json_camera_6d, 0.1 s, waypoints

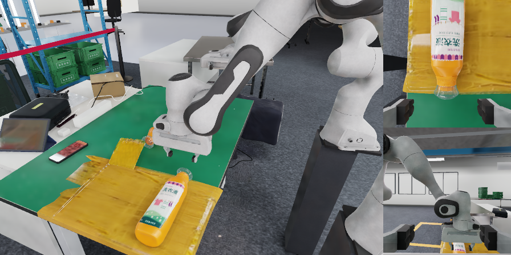R 117 -226 892, -30 49 -82, -95 -15 26, 78. L -33 99 813, 0 86 51, -94 -17 29, 78. Camera 639, 0 -86 -51
{"right": {"position": [0.117, -0.226, 0.892], "rotation": [-0.004, -0.860, -0.510, -0.954, -0.150, 0.260], "gripper": 0.078}, "left": {"position": [-0.033, 0.099, 0.813], "rotation": [-0.341, 0.475, -0.811, -0.940, -0.174, 0.293], "gripper": 0.078}}

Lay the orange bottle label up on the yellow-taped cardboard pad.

{"done": true}
